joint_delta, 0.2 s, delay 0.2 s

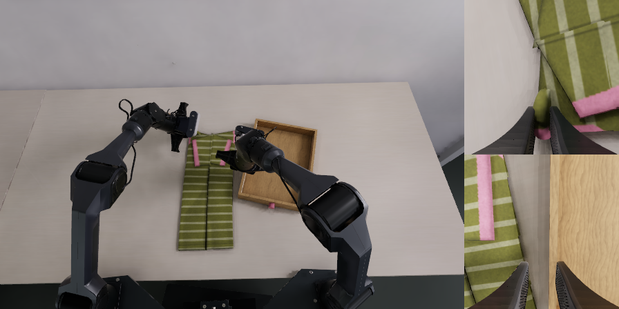R joints 28 116 -81 -4 50 52, 364 -73 67, 19 7 -98, -25 -96 -12, 24. L joints -13 143 -110 -34 46 114, 526 95 23, 27 -45 -85, -90 20 -39, 12. Camera -13 -45 887, 46 0 -89, -2 -100 -1

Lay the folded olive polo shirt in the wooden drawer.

R477525438526505306499 L500500500500500500488
